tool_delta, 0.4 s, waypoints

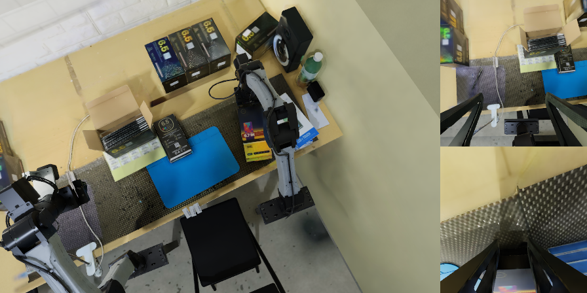R 105 1115 472, 2 100 -7, 99 -1 16, 47. L -449 831 77, -16 88 44, 94 0 35, 98. Camera 1139, -1 97 25, 100 1 0

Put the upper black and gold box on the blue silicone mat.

R507504504501503499499
